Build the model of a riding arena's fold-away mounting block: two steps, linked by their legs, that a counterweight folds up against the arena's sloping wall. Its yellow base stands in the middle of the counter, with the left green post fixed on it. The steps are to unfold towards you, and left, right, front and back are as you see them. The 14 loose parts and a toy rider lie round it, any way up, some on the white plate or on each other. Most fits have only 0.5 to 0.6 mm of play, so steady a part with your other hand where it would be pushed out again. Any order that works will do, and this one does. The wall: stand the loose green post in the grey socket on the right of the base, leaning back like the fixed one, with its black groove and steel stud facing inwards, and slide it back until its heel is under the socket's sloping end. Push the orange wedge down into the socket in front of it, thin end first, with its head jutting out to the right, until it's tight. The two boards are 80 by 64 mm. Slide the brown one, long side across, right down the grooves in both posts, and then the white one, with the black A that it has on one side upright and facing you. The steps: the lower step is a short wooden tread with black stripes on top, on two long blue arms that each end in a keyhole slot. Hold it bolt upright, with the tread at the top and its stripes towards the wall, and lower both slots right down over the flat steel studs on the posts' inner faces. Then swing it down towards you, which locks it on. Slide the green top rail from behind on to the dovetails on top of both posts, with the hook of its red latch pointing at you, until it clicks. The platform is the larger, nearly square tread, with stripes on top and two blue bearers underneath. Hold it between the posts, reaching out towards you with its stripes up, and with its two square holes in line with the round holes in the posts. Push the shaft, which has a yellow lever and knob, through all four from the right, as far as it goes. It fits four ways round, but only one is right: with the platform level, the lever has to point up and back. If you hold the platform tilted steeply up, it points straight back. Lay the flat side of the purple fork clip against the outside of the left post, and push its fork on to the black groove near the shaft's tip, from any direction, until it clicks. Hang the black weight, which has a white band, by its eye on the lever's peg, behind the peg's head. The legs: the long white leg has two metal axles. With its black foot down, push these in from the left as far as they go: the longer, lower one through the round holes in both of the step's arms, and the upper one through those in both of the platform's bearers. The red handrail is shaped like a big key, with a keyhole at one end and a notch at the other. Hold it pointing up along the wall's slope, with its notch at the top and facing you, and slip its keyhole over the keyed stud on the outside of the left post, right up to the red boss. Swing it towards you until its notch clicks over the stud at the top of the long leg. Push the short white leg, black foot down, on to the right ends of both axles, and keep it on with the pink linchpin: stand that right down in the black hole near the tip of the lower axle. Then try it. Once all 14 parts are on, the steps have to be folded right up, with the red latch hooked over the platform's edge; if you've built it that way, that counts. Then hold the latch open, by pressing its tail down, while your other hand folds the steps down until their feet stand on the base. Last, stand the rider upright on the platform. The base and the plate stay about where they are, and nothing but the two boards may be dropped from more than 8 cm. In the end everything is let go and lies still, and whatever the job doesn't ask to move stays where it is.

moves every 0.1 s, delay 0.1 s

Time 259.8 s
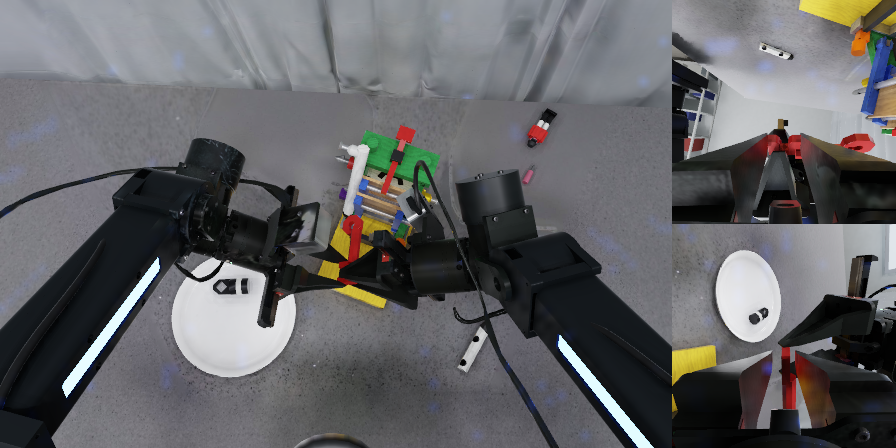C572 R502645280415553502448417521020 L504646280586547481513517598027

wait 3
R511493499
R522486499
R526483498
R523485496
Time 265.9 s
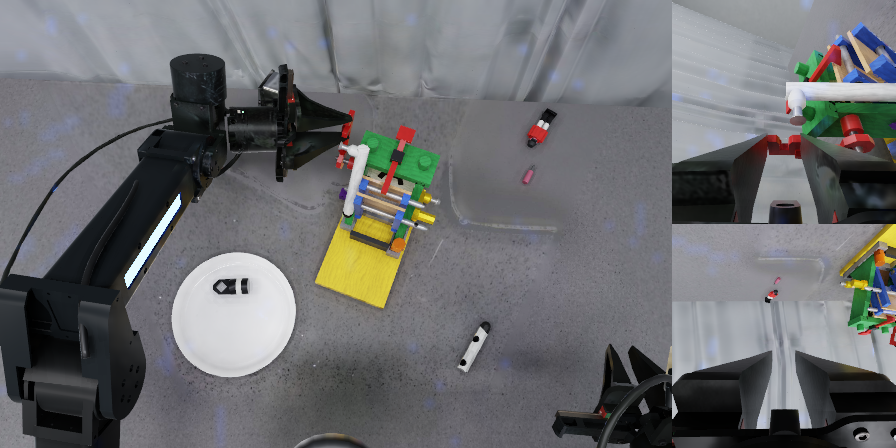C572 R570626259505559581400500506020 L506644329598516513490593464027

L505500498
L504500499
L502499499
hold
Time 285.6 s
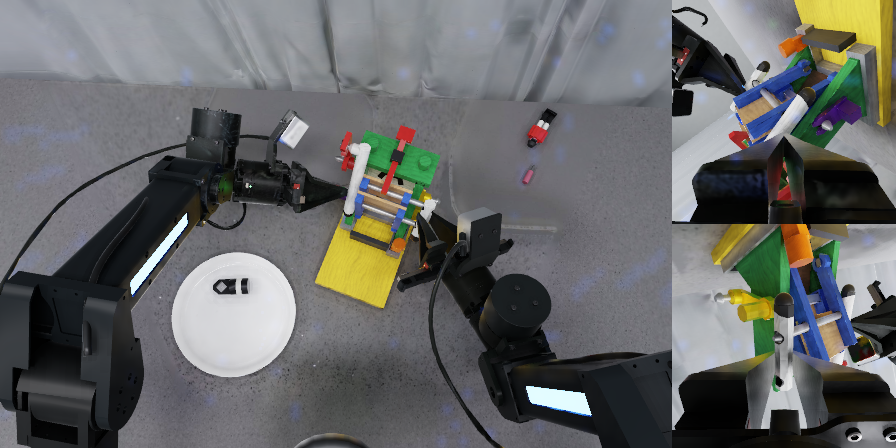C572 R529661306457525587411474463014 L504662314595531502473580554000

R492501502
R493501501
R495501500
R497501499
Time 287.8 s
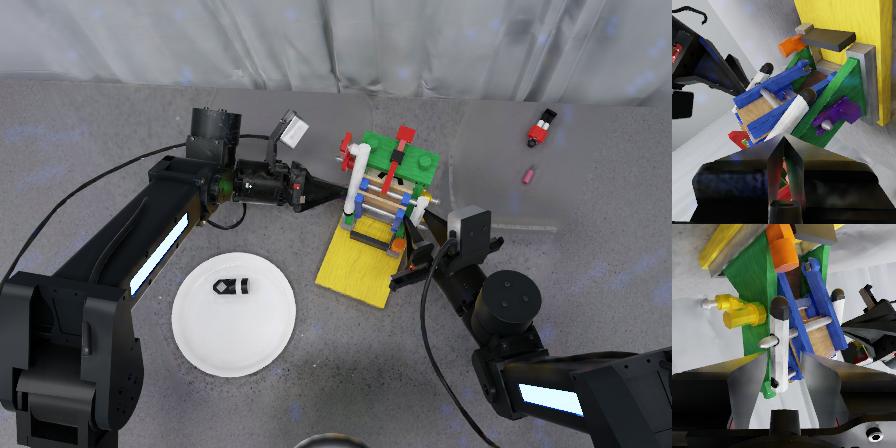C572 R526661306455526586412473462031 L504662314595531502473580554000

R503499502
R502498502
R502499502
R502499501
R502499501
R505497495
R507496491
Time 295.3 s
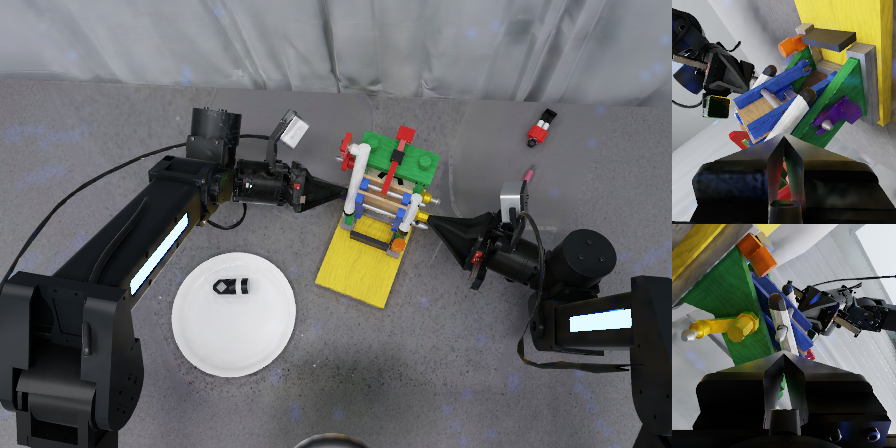C572 R531661304411505545461441430000 L505662314595531502473580554000

hold
hold
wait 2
R511500497500500499536 L487498503
R523500493499501499536 L474496506
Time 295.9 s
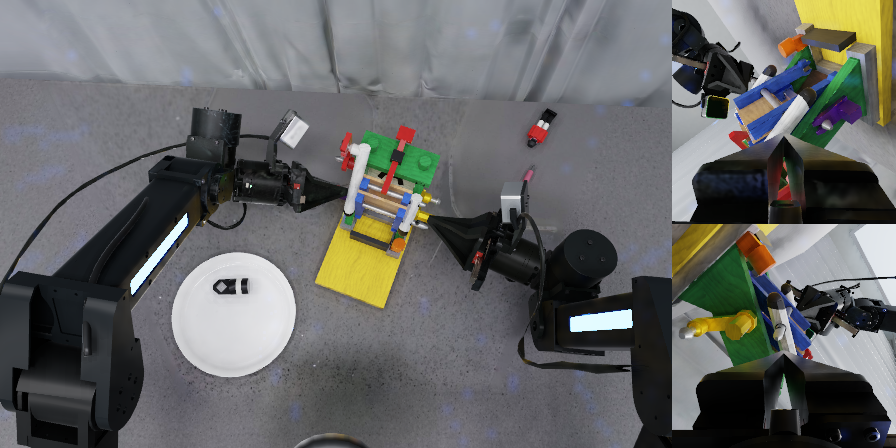C572 R532661303411505545461442429010 L505662313595531501474580554000

R526507511493506499525 L462485506501497503500
R521513529488511500506 L452483507502491510500
R519521548482517498500 L448469502505485517500
R522528556477521497500 L450458496508483521500
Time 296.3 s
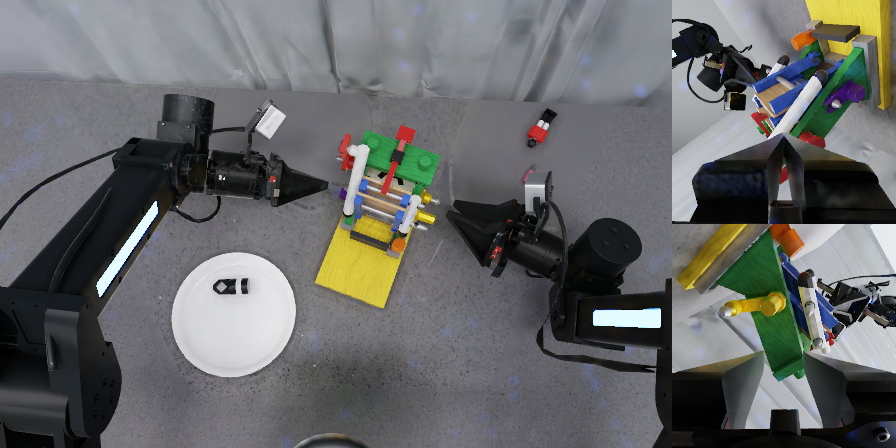C572 R541663313417512554452436440034 L494650312594535505468577556000

R526534558473525494500 L448458489509481523500
R528538554470526492500 L446463483507479524500
R531539544468526488500 L441470477506476523500
R533539535467525486500 L440472473506475523500
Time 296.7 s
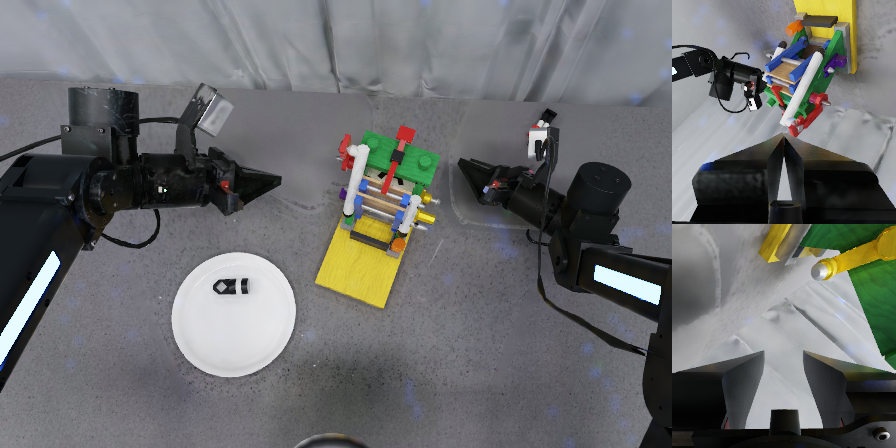C572 R551674335440540569431430480034 L480631303580554528441559555000

R534536519467524483500 L439478469507474522500
R535533507466523481500 L438482465507473521500
R536523493466520478500 L437489460507471520500
R536516483467518477500 L437492458508470520500
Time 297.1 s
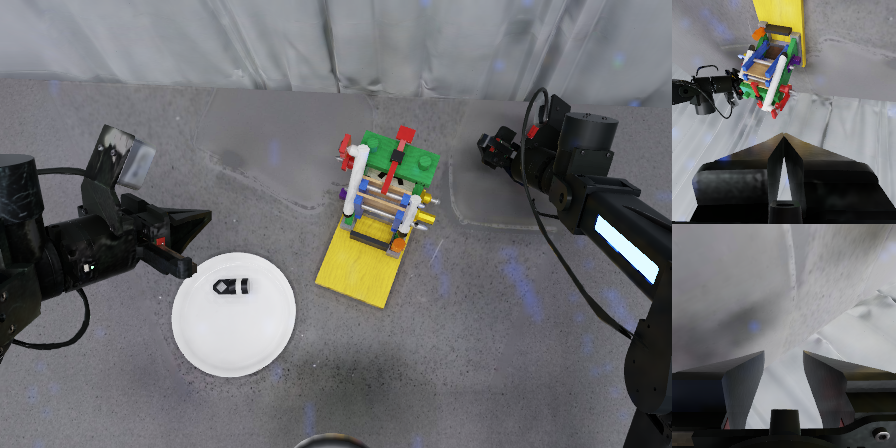C572 R563683343473576559417451524034 L463621286555565552417537541000

R534507473469514477500 L438498456508470519500
R531502467471512478500 L438502456508469518500
R526499468476509481500 L441507458507470516500
R522499472480507484500 L445510461507471514500
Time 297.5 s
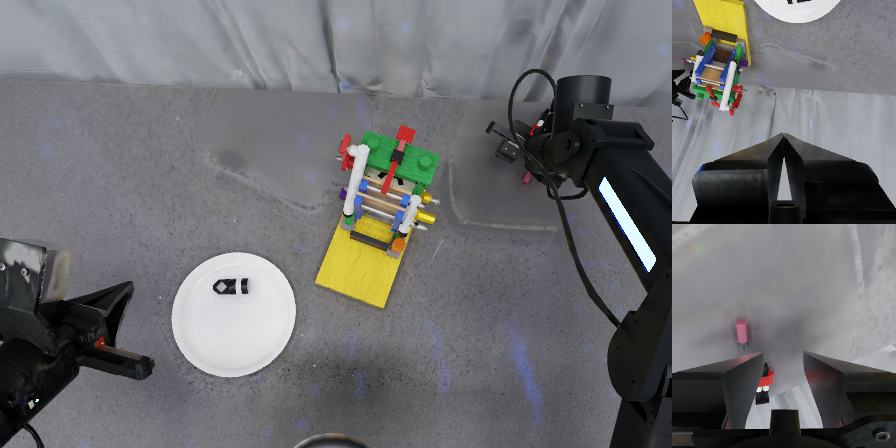C572 R575682336503594534413486547034 L447620268524566572403516517000

R514509483487504490500 L451513467506474512500
R509517492493502494500 L455512471505476511500
R504515497497501498500 L462509478504479509500
R502507499 L467508482503482508500
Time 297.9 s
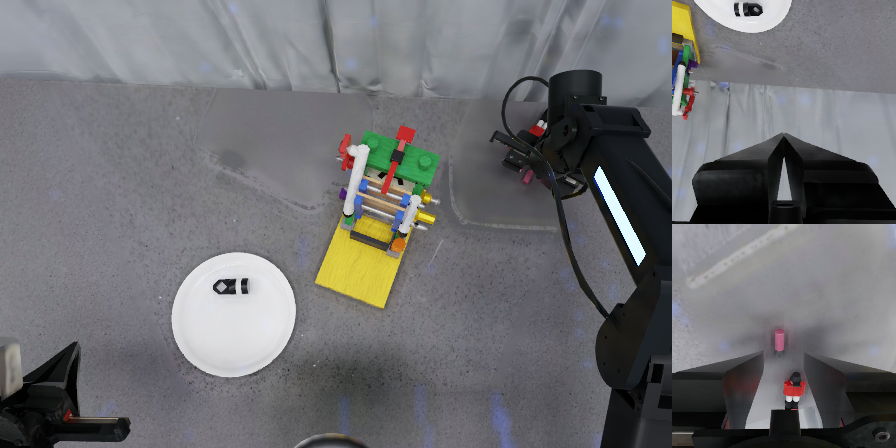C572 R578686332512596524413498550034 L436624256501561579400505497000

R502501500 L475505490502486505500
L481502495500490504500
L484500498500492503500
L485500499500493503500
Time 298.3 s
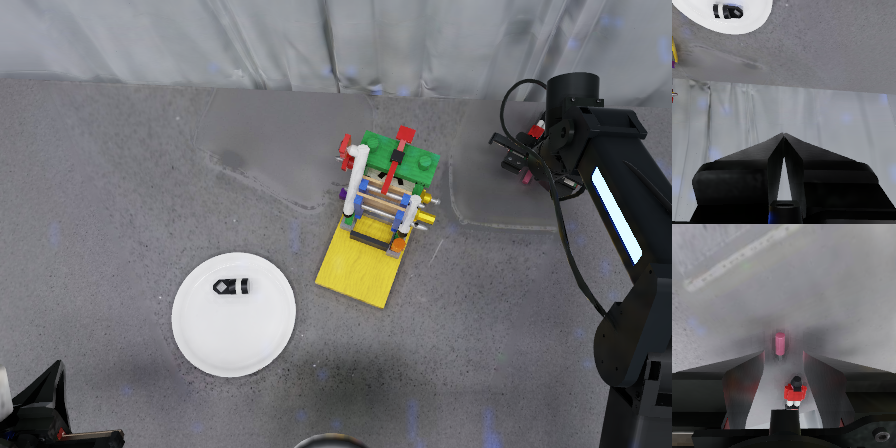C572 R578686332512596524413498550034 L434625254495560580400503491000

L485499499500493503500
L485500499500493503500
L489500499500494502500
L494499500500497501500
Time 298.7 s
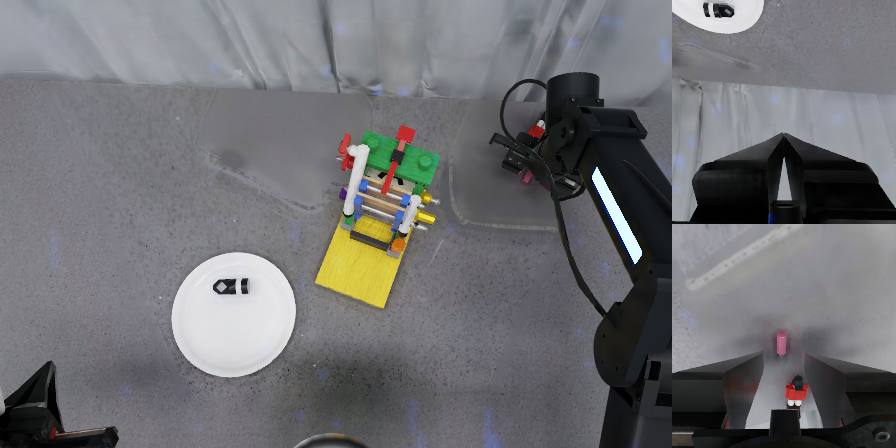C572 R579686332513596524413499550034 L431625253490560579401501487000

L497499500
hold
hold
hold
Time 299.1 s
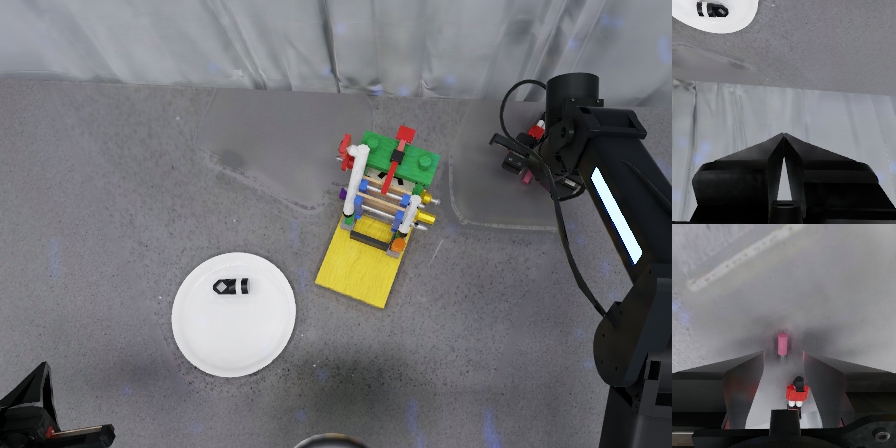C572 R579686332513596524413499550034 L430625253489560579401501485000

R499487499501499499500
R499474497503498499500
R498459494505496499500
R497450492507495499500
R496444487508494499500
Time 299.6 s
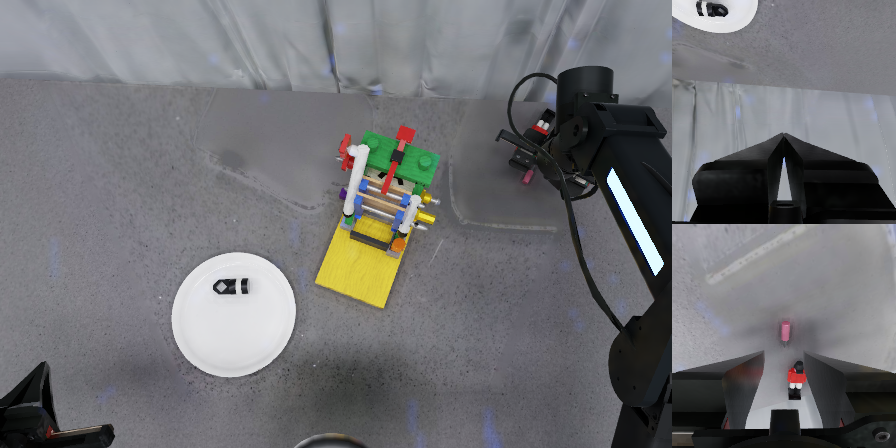C572 R579673329513595528412498548034 L430625253489560579401501485000

R495441483509493499500
R494440477510492499500
R494441473510492499500
R493444468511492498500
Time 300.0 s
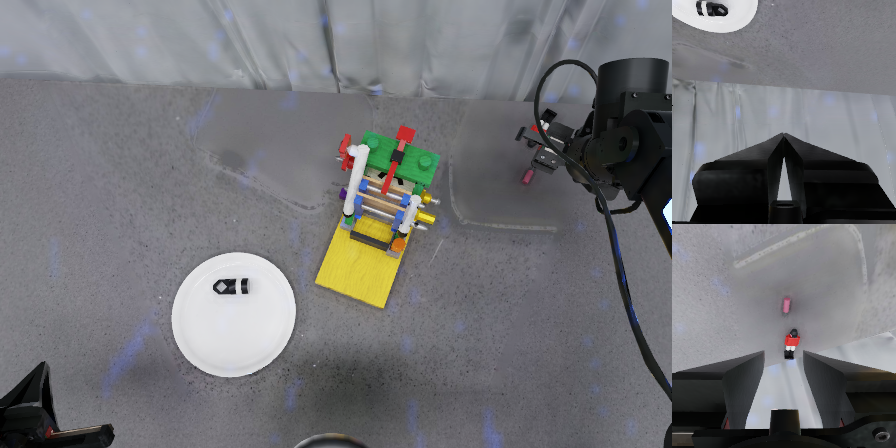C572 R577648318512590541408494540034 L430625253489560579401501485000

R492447464511492498500
R492452459511491497500
R491455456512491497500
R491462451512490496500
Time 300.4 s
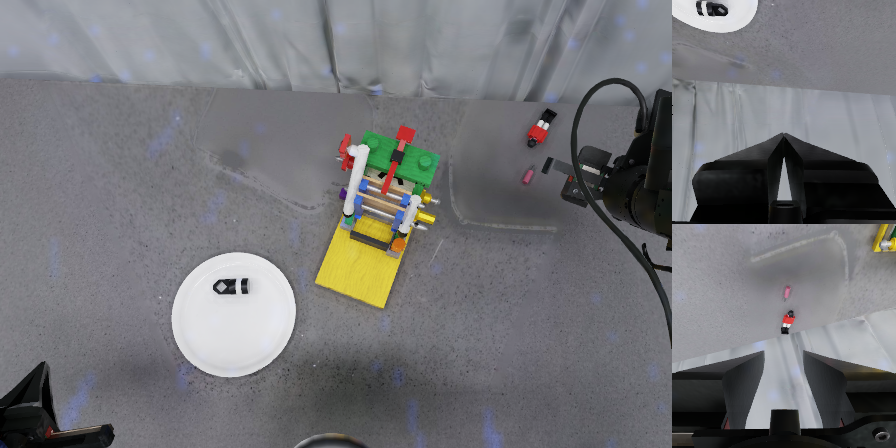C572 R576632303512585552405493532034 L430625253489560579401501485000

R490467448513490496500
R490476446513490495500
R489482444514490495500
R490490449514491495500
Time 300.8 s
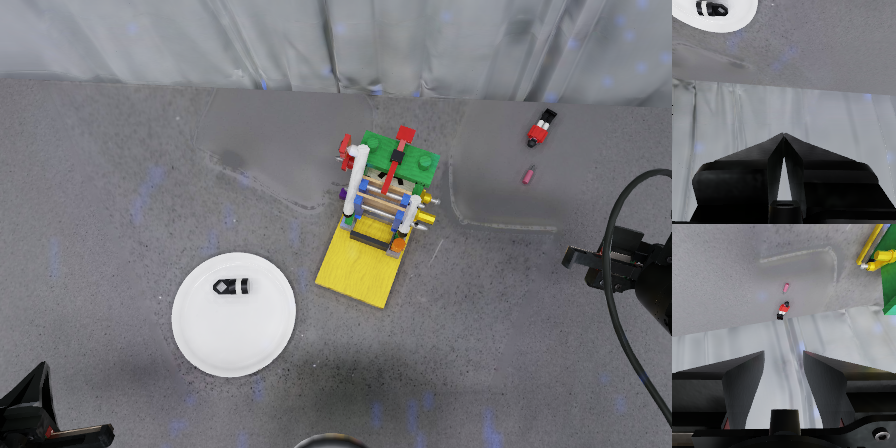C572 R574623280510575566402495521034 L430625253489560579401501485000

R490495453514491495500
R491501462512492495500
R492504468511492495500
R493505476510494496500
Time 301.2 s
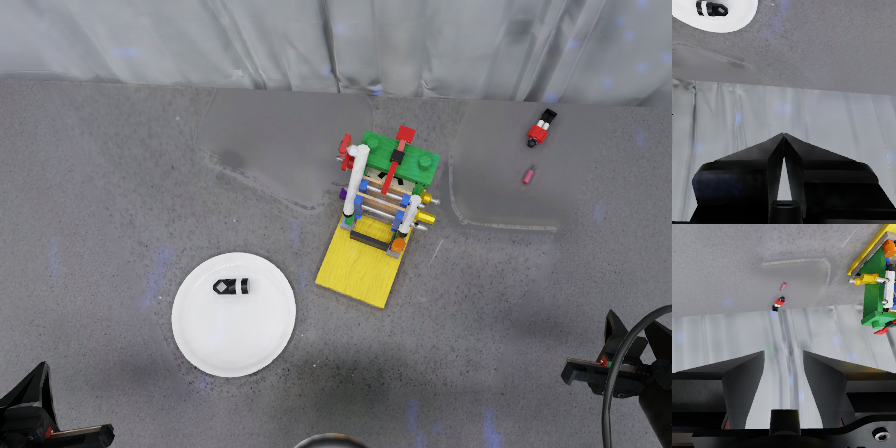C572 R572625264508565576401498512034 L430625253489560579401501485000

R494504482509494496500
R495500492506496498500
R496496499504497499500
R497495502503498500500
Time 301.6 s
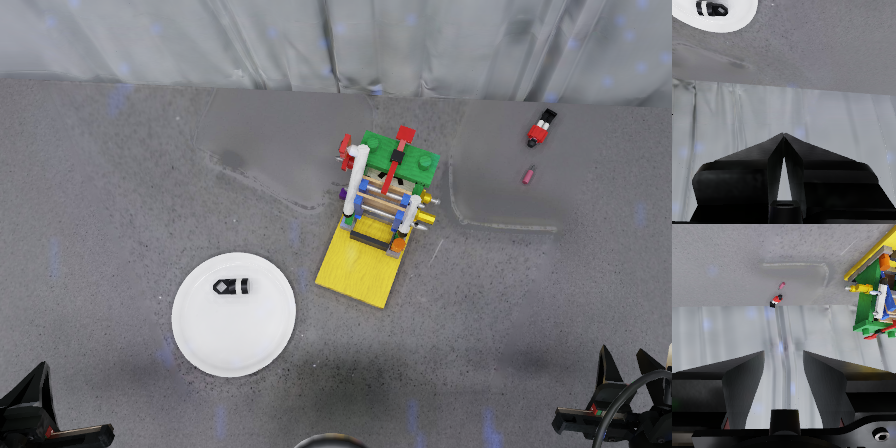C572 R571627259508561579400501509034 L430625253489560579401501485000

R497495501503498500500
R497495501503498500500
R497496501503498500500
R498497501
R499498501
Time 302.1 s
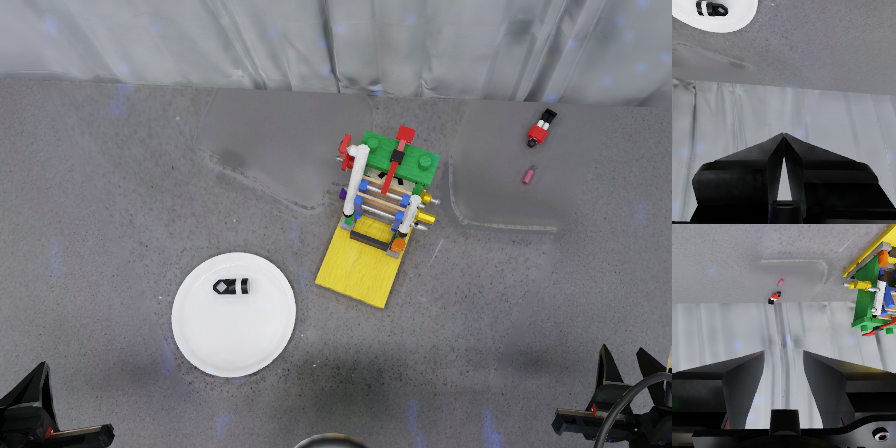C572 R570626259507559581400500508034 L430625253489560579401501485000

hold
hold
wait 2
R501494511497502502493
R502489522493503504493
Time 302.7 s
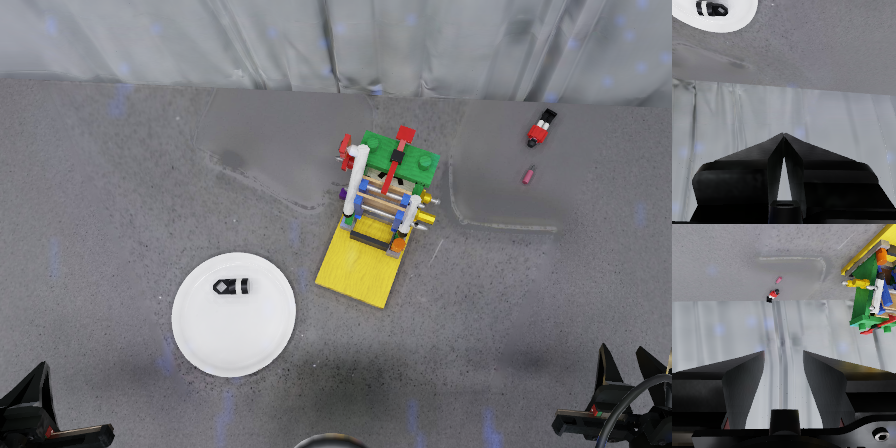C572 R570625260506559580400500508032 L430625253489560579401501485000

R505489536490505507495
R506493542488507508500
R508500551487508509500
R508506556486508509500
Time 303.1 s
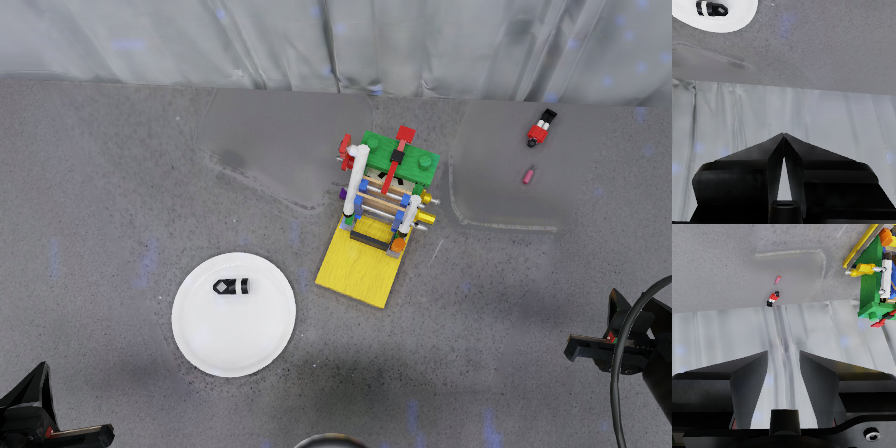C572 R572620277506570571401493514028 L430625253489560579401501485000

R509517558486509509500
R508524556487509508500
R509533552487509508500
R509538550487509507500
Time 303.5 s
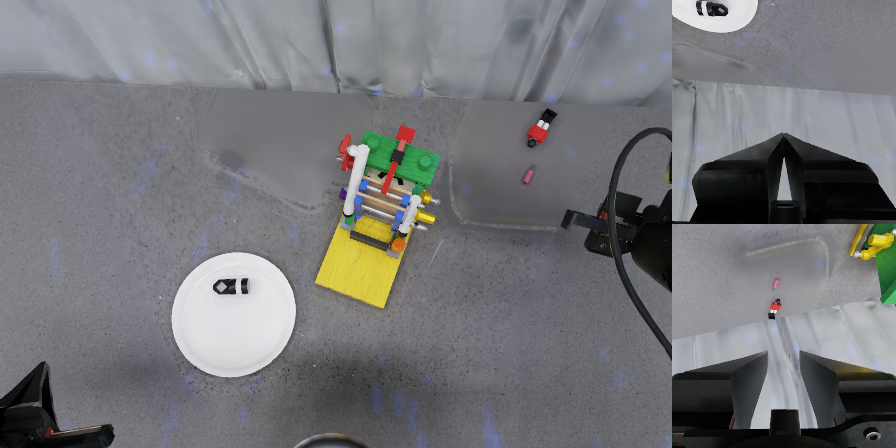C572 R574628300505581558404487526028 L430625253489560579401501485000

R508545545487508506500
R507549541488508506500
R508553536488508506500
R508557532488509505500
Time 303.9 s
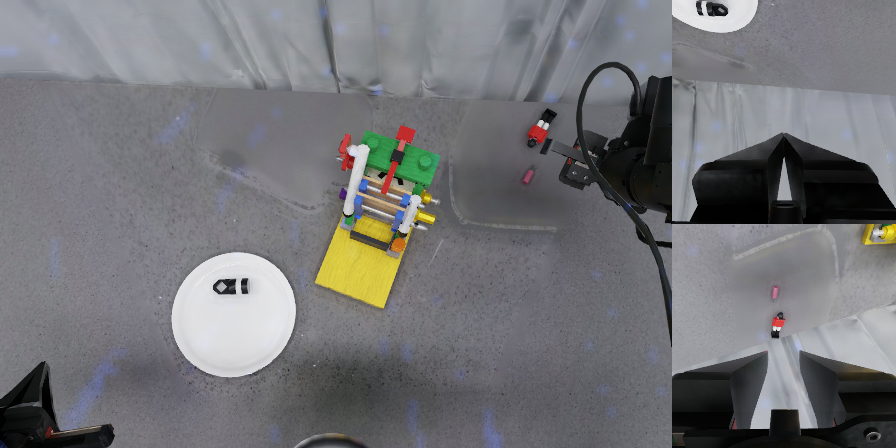C572 R577645318504589545408485536028 L430625253489560579401501485000

R507561526488508505500
R506562521489508504500
R505558515490507503500
R504555511490507503500
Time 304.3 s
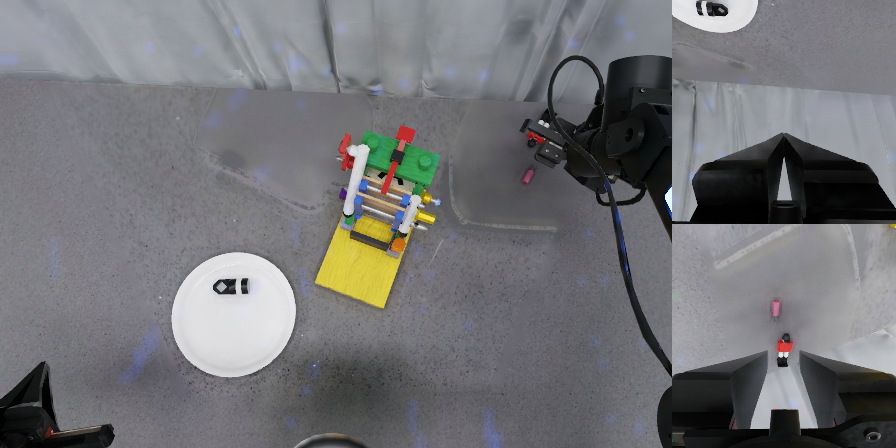C572 R579667328503594534412486546028 L430625253489560579401501485000

R503547507492506502500
R503543503493505502500
R502534502495503501500
R502529501496502501500
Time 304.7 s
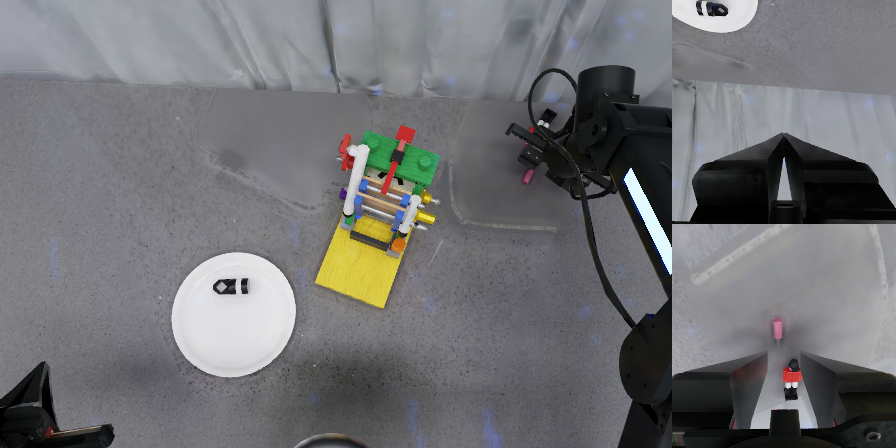C572 R579681332502596528415487551028 L430625253489560579401501485000

R501519499
R501511498
R501506497
R501507497
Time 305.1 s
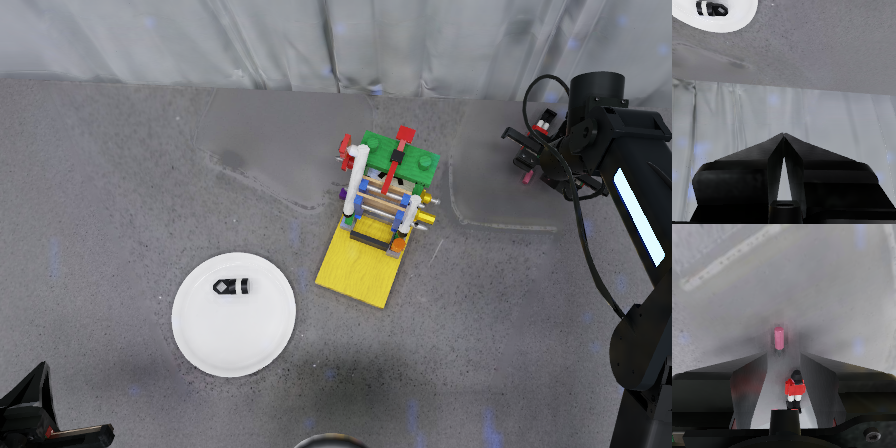C572 R579684333502596527415487551028 L430625253489560579401501485000

R501507496
R501507496
R501506496
R500504497
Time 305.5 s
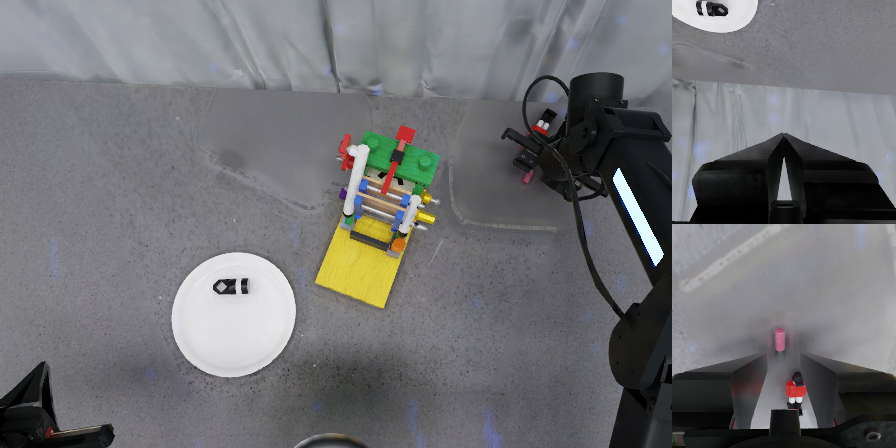C572 R580685332502597526415487552028 L430625253489560579401501485000

R500502498
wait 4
R500488498502498499500
R499475496503497498500
R498458496506496497500
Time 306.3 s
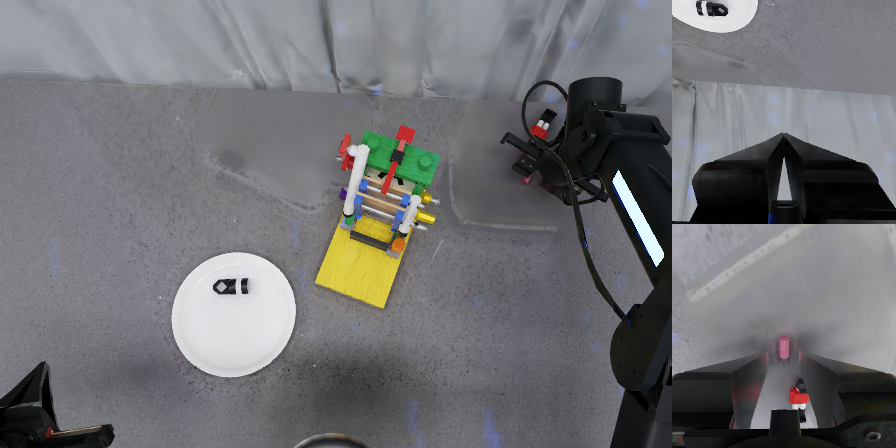C572 R579683330502597525415488552028 L430625253489560579401501485000

R498449495508495497500
R496444488509494496500
R495440483510493496500
R494438478511492495500
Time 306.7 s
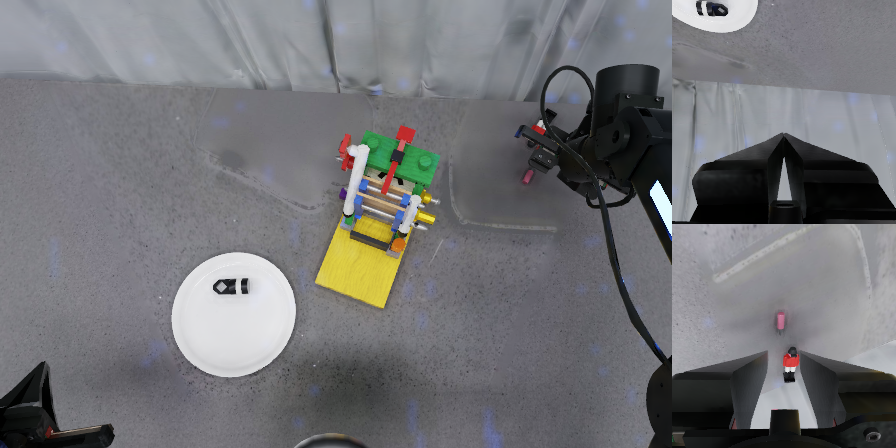C572 R578663324503594535412486545028 L430625253489560579401501485000

R493440475511492495500
R492444469511492495500
R492447464511492494500
R492451459511492494500
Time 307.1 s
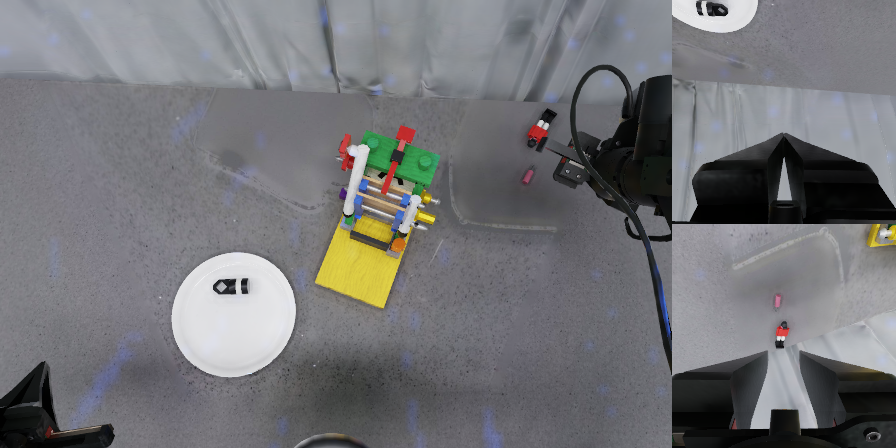C572 R576639309504587549407486534028 L430625253489560579401501485000

R492454456512491493500
R492461452513491493500
R491466449513491492500
R491474447513491492500
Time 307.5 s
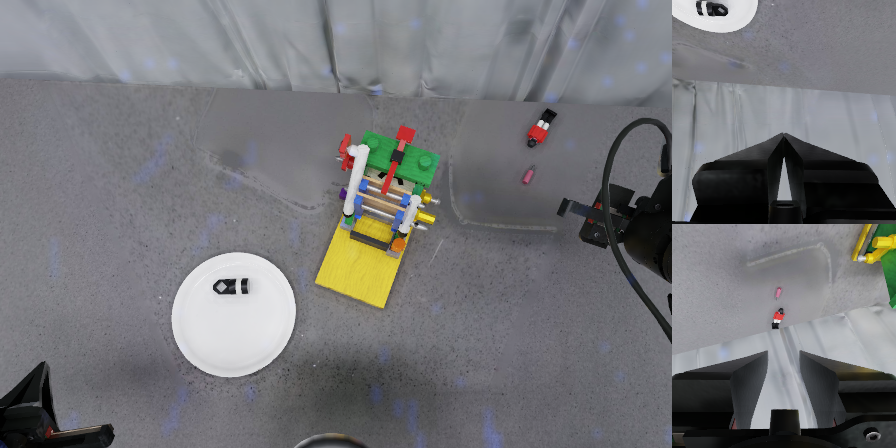C572 R574626291505580560404488525028 L430625253489560579401501485000

R491480446514492492500
R492488449514492492500
R492494454514492491500
R494500462512493492500
